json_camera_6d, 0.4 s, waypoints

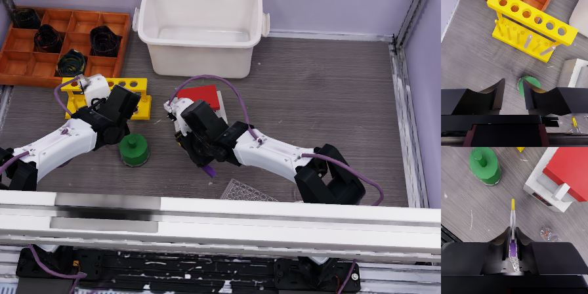R -63 19 1345, -44 -1 90, 72 -60 34, 12. L -289 -44 1373, -33 -23 92, 90 -37 23, 43. Camera 1284, 0 -50 -87
{"right": {"position": [-0.063, 0.019, 1.345], "rotation": [-0.538, -0.799, -0.268, 0.722, -0.601, 0.344], "gripper": 0.012}, "left": {"position": [-0.289, -0.044, 1.373], "rotation": [-0.289, -0.901, -0.325, 0.900, -0.371, 0.229], "gripper": 0.043}}

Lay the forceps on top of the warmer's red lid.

{"right": {"position": [-0.039, -0.098, 1.318], "rotation": [-0.535, -0.798, -0.277, 0.716, -0.603, 0.352], "gripper": 0.000}, "left": {"position": [-0.288, -0.044, 1.373], "rotation": [-0.289, -0.901, -0.324, 0.900, -0.371, 0.229], "gripper": 0.044}}
